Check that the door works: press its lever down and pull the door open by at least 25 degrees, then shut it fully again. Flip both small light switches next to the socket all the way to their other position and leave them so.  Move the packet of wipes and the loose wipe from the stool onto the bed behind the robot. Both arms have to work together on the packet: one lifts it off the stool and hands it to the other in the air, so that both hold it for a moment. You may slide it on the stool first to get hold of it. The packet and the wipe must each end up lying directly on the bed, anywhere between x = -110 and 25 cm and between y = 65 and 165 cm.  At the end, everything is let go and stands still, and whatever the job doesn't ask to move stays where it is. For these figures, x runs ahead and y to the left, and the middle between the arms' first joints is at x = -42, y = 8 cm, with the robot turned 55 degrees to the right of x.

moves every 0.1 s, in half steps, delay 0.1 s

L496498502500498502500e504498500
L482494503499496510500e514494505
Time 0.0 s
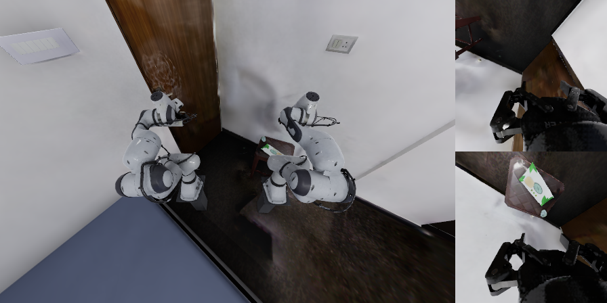C552 R610665449502589546400501501088e589620301 L406663457502588548400503499087e415621306

L463488508501490520500e529488510
L445480511500484530500e547480517
L435474514500480540500e557474526
L427464518497478546500e564468534
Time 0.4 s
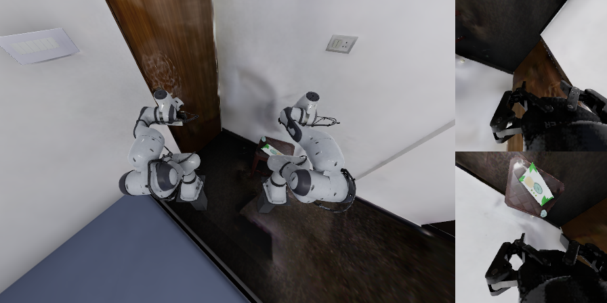C552 R610665449502589546400501501088e589620301 L396659458480586548402482490087e422618309

L427454522497478552500e569466544
L426446526497480556500e575466553
L434440532498482560500e577470559
L442438538498484562500e574470567
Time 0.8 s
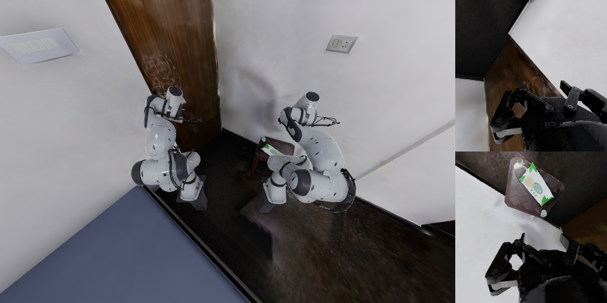C552 R610665449502589546400501501088e589620301 L381648463441570541419445478087e436612319

L453440549496488562500e567470576
L466444560494494560500e561472584
L478452571492500558500e553474589
L487462579493504554500e544478591
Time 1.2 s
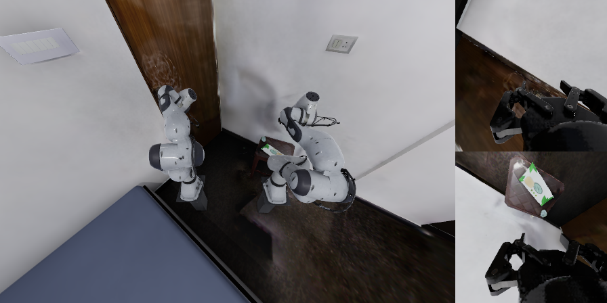C552 R610665449502589546400501501088e589620301 L374638472417543535448418478087e447607332

L499478588493508550500e534480592
L506490595491514544500e524482592
L512504595490516537500e515484585
L516512591490518531500e507488581
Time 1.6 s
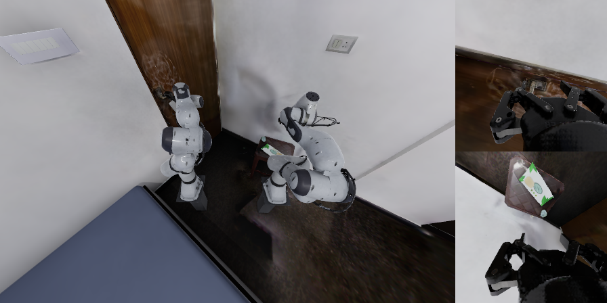C552 R610665449502589546400501501088e589620301 L374634490410516540478403488087e454603350

L519520587492520526500e502490572
L519526579493520520500e496492564
L518528571493520516500e493494556
L518526561493518512500e491494548
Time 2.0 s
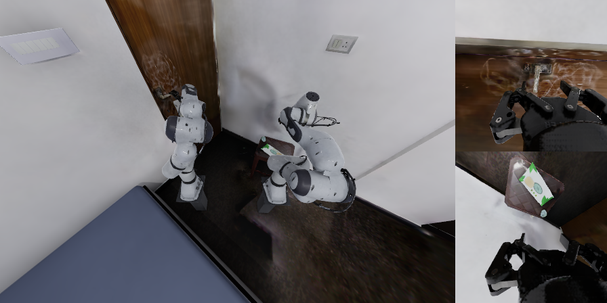C552 R610665449502589546400501501088e589620301 L378639507415503552494400497087e454601363

L517522547495514510500e492496536
L512516533498510506500e492498526
L509508521500506502500e495498516
L502502508e498498506
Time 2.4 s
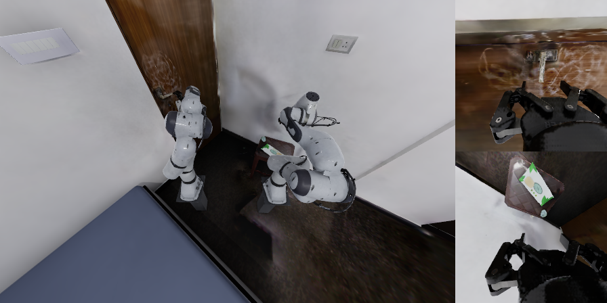C552 R610665449502589546400501501088e589620301 L381643516420500560500400500087e453600370

L500500504
hold
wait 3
R504492504502502500500e498496504
R519468519506506498500e493488512
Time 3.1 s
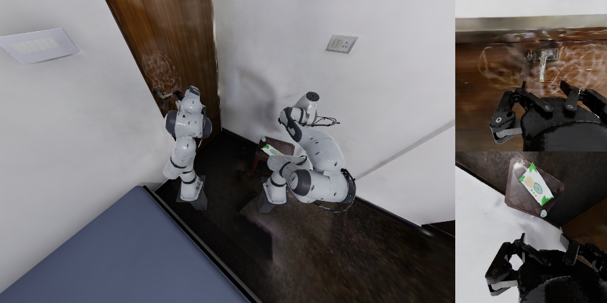C552 R611665449502589546400501501088e588619302 L381643516420500560500400500087e453600370

R538434536510512495500e486474527
R555404555513520491500e479458545
R564378568517524489500e476450559
R573358579521526487500e478446569
